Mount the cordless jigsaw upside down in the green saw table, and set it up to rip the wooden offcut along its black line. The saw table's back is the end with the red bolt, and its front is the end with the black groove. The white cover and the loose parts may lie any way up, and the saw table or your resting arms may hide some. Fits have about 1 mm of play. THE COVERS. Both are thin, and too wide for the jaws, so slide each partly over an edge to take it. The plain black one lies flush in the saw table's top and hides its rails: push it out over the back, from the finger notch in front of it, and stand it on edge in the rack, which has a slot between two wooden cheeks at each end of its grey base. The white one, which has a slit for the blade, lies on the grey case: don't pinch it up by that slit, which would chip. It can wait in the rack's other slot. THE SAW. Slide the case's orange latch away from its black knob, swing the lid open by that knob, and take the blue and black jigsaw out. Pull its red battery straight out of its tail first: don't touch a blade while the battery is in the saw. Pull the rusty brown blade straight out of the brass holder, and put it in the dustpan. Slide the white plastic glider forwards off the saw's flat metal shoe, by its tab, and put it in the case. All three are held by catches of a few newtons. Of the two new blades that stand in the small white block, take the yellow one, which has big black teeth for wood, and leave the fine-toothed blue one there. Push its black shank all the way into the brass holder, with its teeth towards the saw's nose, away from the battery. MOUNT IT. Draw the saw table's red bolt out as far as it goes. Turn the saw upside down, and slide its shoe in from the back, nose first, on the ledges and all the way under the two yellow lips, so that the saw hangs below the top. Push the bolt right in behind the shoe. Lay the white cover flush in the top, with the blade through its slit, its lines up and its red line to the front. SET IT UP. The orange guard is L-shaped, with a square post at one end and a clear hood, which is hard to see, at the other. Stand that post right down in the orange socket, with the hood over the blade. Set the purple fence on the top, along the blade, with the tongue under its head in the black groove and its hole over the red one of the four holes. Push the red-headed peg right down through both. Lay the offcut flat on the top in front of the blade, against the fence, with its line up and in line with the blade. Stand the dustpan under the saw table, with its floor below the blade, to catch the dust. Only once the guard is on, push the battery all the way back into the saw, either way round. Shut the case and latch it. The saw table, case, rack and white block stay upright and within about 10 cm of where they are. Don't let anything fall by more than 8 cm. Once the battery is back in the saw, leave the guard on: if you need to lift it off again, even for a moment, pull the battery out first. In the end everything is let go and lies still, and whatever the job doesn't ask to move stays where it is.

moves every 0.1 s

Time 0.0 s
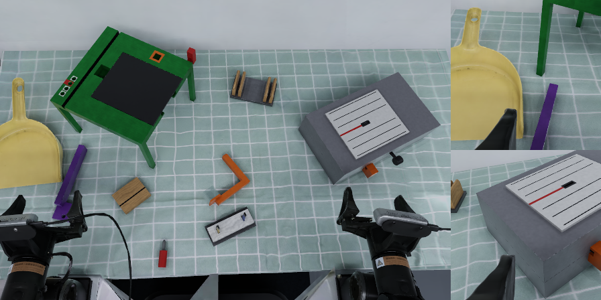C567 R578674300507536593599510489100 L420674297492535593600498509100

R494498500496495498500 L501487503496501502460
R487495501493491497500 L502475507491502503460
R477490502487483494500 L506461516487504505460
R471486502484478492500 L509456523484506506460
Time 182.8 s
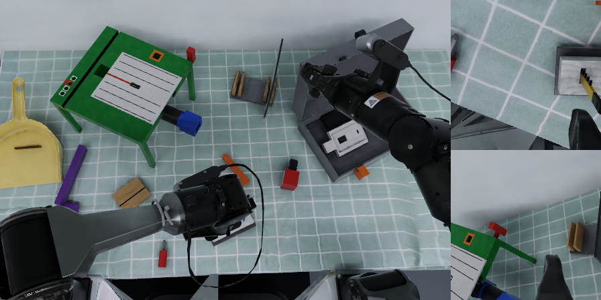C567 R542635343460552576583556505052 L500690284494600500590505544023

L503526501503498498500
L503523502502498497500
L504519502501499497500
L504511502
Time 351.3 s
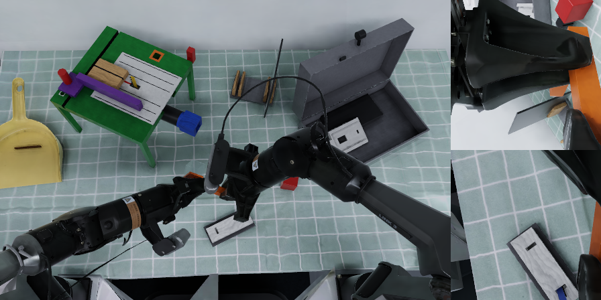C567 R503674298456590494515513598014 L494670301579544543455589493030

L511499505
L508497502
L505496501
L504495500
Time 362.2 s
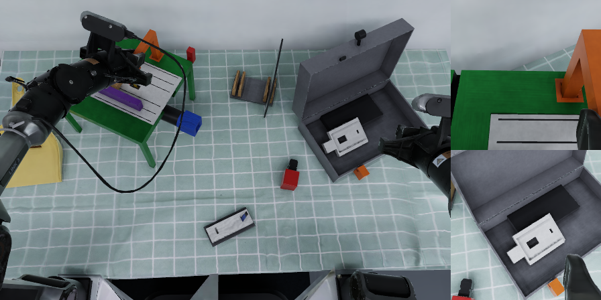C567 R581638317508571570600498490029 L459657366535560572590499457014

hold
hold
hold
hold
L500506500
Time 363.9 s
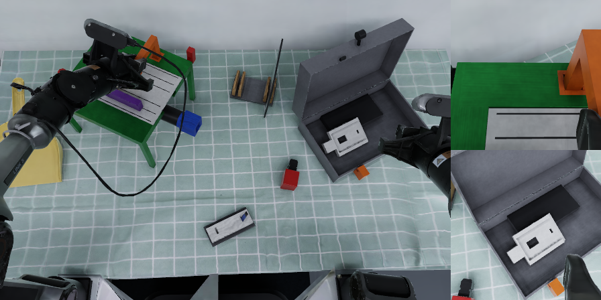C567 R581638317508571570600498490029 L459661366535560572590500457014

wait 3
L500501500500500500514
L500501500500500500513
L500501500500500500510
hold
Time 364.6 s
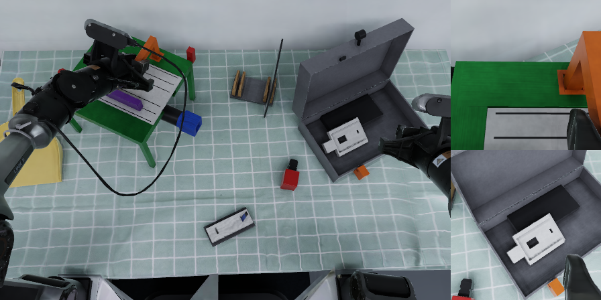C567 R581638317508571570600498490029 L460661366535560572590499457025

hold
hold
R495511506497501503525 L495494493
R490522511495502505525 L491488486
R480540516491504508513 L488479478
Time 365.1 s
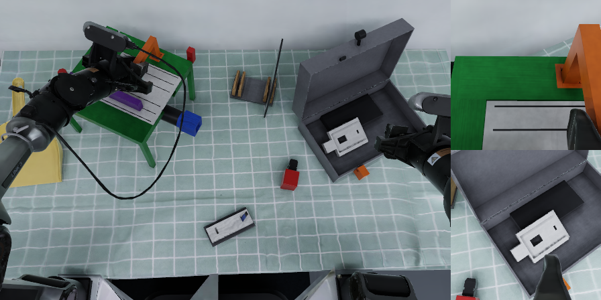C567 R579641319507573567599501489053 L459661364535560572590499456025

R472554520488505510500 L486474474
R465562518486506509500 L488463477
R461565515486507507500 L490456482
R457565507488506505500 L493456487
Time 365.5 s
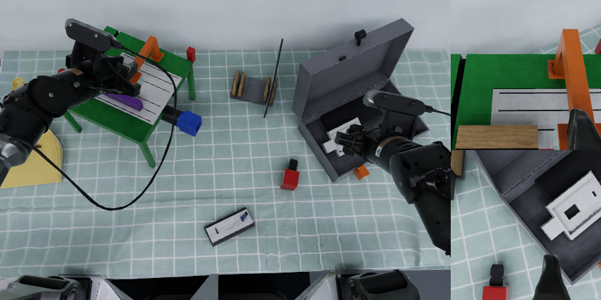C567 R570659323504583555598507483053 L456652358536560571590499456025

R455565501489505503500 L494459490
R455563493490504501500 L495472494
R455562487491503500500 L496484496
R457560479492502499500 L496491498
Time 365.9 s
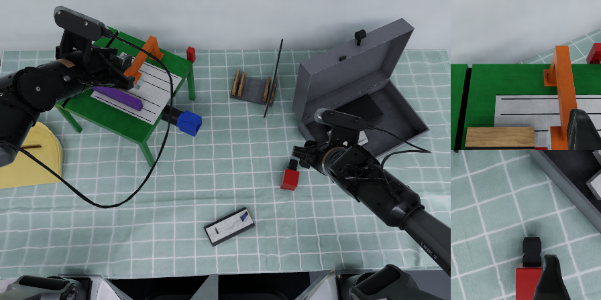C567 R554683321506590542597504477053 L455644356536561571590499456025

R460558474493501498500 L497492498
R469547475495500498500 L497492499
R477538477496500498500 L497492499
R487522485 L498493499
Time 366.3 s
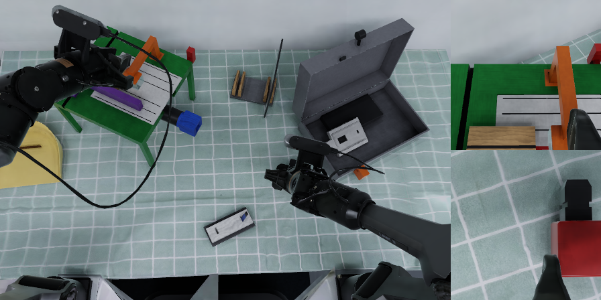C567 R545697314508592537597502476053 L455643356535561571590499456025

R494511492 L498495499
R498504496 L499497500
R500503497
R501503497
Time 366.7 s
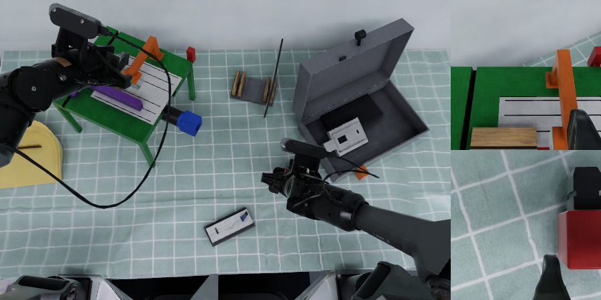C567 R543699312508593537597501476053 L454642356535560572590500456025

R501503498
R501502498
hold
hold
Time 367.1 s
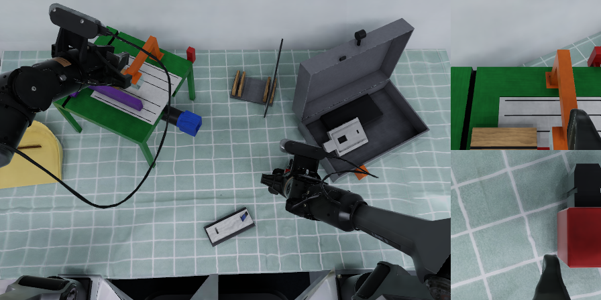C567 R543699312508593537597501476053 L454641356535560572590500456025

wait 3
R501508504
R503517508
R503522511501499501500
R503523512
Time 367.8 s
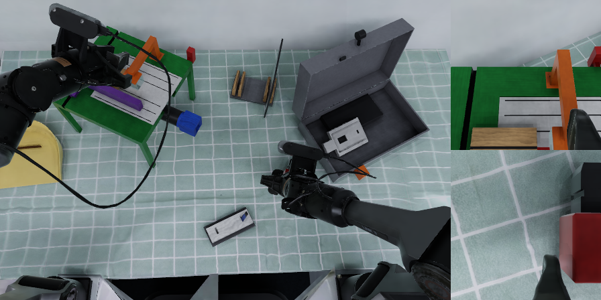C567 R544704313509593536597499478053 L454641356535560572590500456025

R502519511
R502516510
R501509507
R502505504
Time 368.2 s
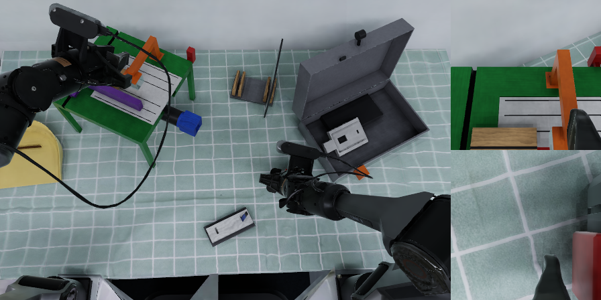C567 R543710316507592537598501479053 L454641356535560572590500456025

R502501502
R502500501
R502500501500501500460
R502500501500501500460
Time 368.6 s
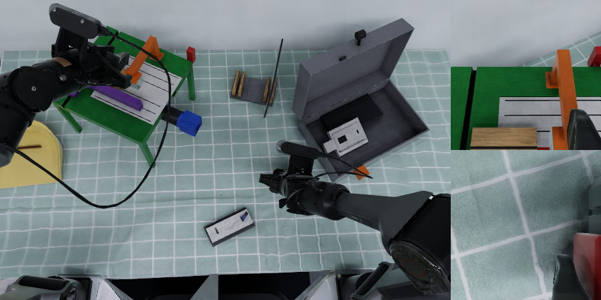C567 R543710316507592537598501479037 L454641356535560572590500456025

R502500501500501500461
R502500501500501500468
R501500500500501500468
R501500500500501500468
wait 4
R501489500
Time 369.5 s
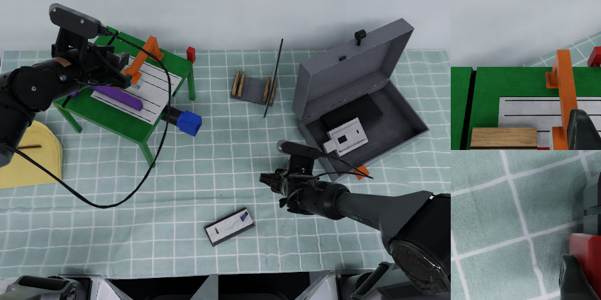C567 R544710316507592537598502478034 L454641356535560572590500456025

R500478500
R497468502499496500490
R492463506499493500490
R481471511496481498490
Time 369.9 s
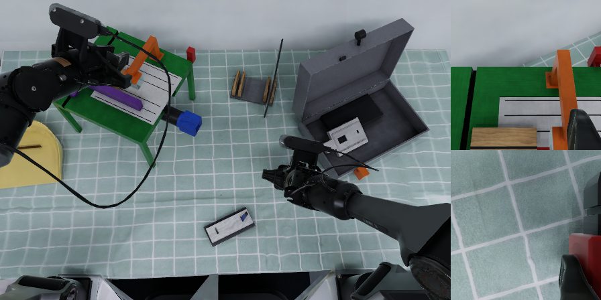C567 R544703316507593535598500482034 L454641356535560572590500456025

R471481515493471497490
R463486518492463497490
R458489519492458498490
R456489520494456500490
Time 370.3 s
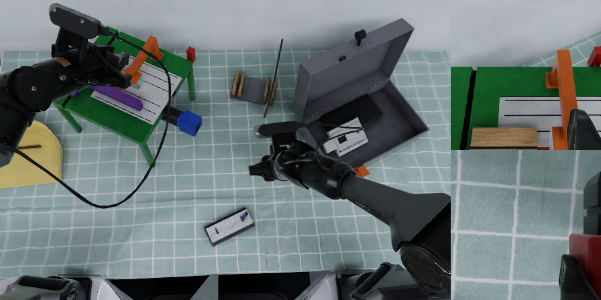C567 R534699322498596527598496520034 L454641356535560572590500456025

R455488521496456502490
R453486522499456505490
R452484523501456507490
R452482524505456508490
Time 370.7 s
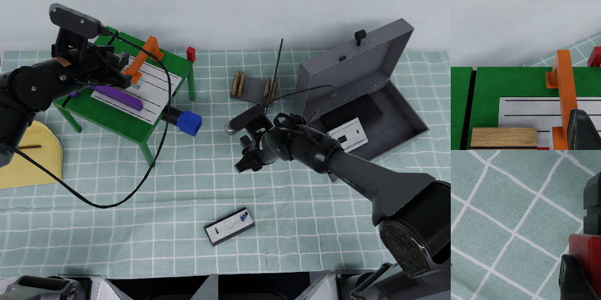C567 R521697328484597519578501563034 L454641356535560572590500456025

R453480524507457509490
R458482521508464508490
R461483518508470508490
R465489512506481506490
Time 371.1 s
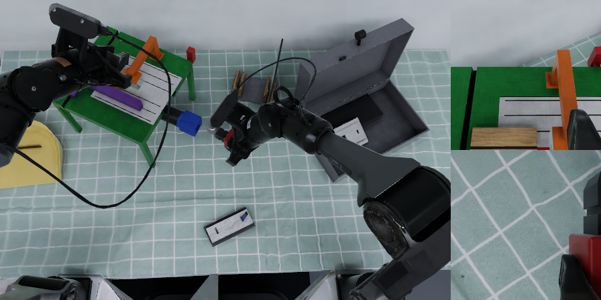C567 R509694334470594515549501587034 L454641356535560572590500456025

R467493508505488505490
R476494504503494504490
R482493502503497503490
R487491503503498503490
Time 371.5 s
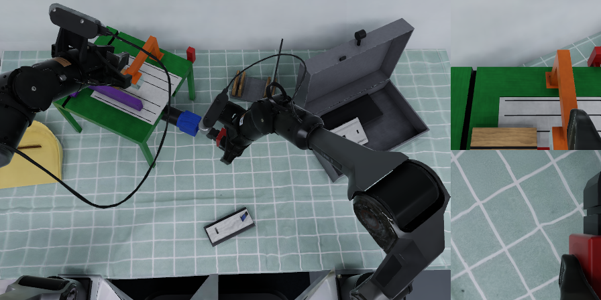C567 R505695335468594514544501590034 L454641356535560572590500456025

R488490503503498503490
R489490504503498503490
R489490503503499503490
R491492502503499503490
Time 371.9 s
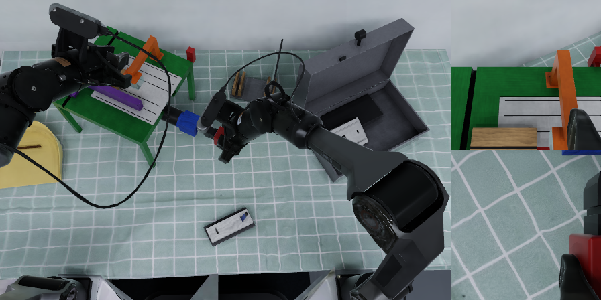C567 R504694335467593515543501590034 L454641356535560572590500456025

R494494501
R496495502
R498496502
R499497501
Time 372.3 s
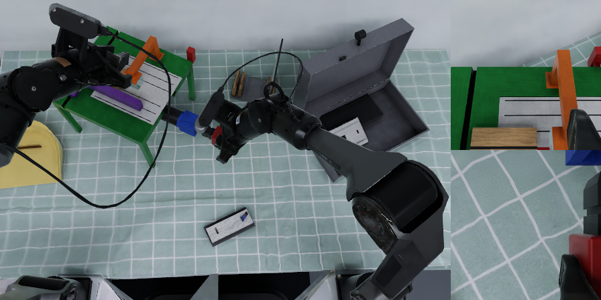C567 R502693335466593515543501590034 L454641356535560572590500456025

R500497501
R500498501
hold
hold
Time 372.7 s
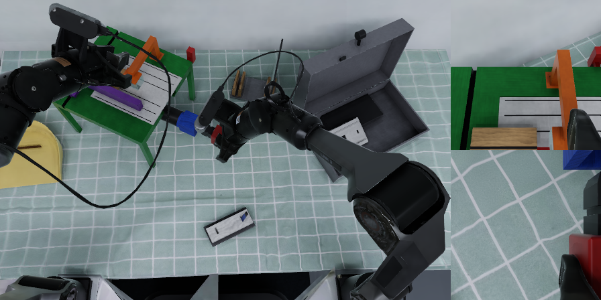C567 R502693336465592516542500591034 L454641356535560572590500456025

hold
R498500500
R495500501
R495500501
R497501500
R497503501
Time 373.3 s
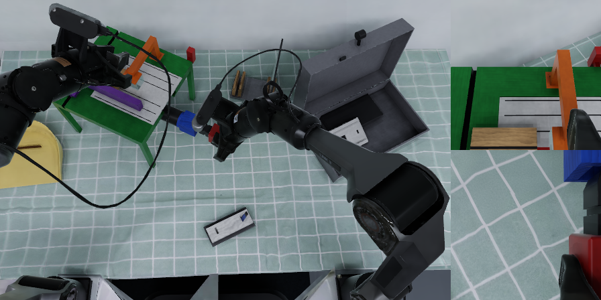C567 R500691336464592517542499591034 L454641356535560572590500456025

R495504502
R493504503
R492505504
R492504504
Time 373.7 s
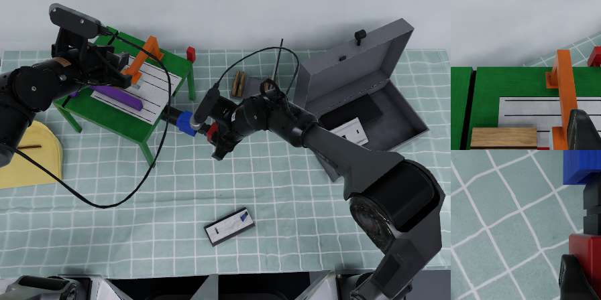C567 R500691336465593516542500591034 L454641356535560572590500456025

R493504504
R493504504
R492504504
R492504504
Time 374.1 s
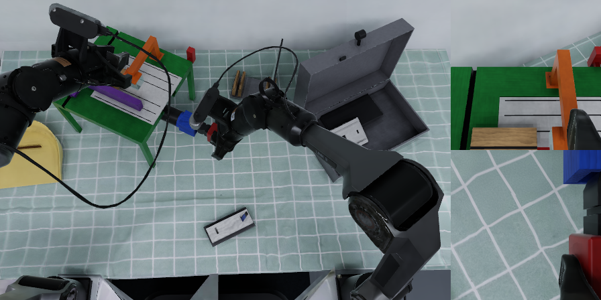C567 R500691336466593515542501591034 L454641356535560572590500456025

R492504504
R493503503
R495502502
hold
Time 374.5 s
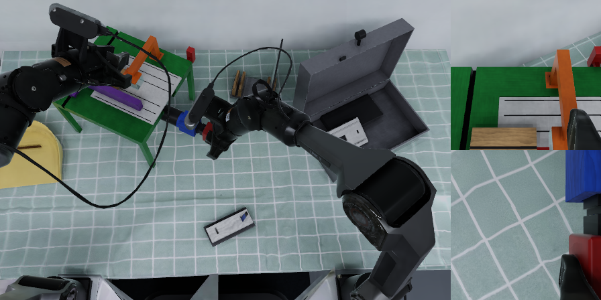C567 R497693337465592517542499591034 L454641356535560572590500456025

R503500499
R503500499
R503500499
R503500499
R502500499
R502500499
R501500498
R501500498
hold
R497500501500499500490
R493500502
R490500504
R488500507
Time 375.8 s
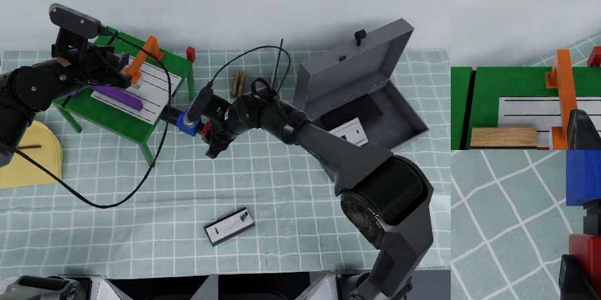C567 R496692338465593515542501591034 L454641356535560572590500456025

R486500508
R484500508502499501490
R488500506
R492500505
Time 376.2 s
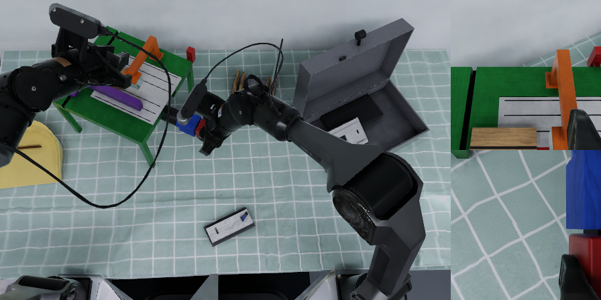C567 R493693339465592515542501591034 L454641356535560572590500456025

R497500503
R501500502
R501500502
R501500502
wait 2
R500500501502499500516
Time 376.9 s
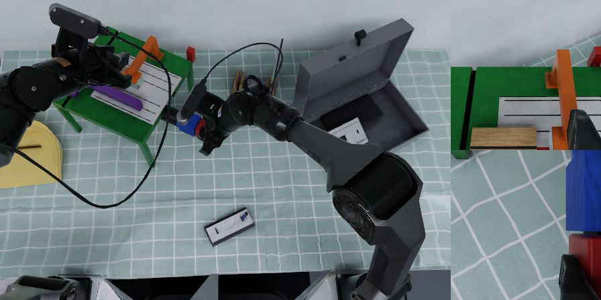C567 R493693339465592516542500591034 L454641356535560572590500456025

R499500501501500500516
R499500501501500500514
hold
R501502500
